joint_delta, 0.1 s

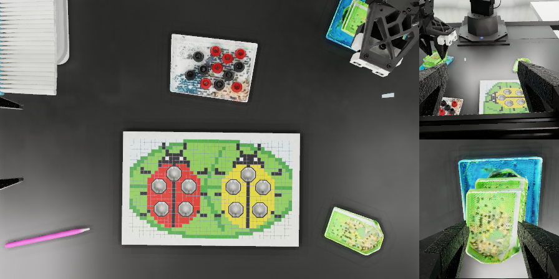R joints -33 -1 41 -1 51 -8, 155 -231 44, 0 0 -100, 91 -41 0, 45. L joints 0 -54 70 0 -14 0, -1 175 278, -1 -100 -4, -100 1 1, 59. Camera -4 -2 730, 1 -1 -100, -1 -100 1

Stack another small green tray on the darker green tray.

R494503502495499494490
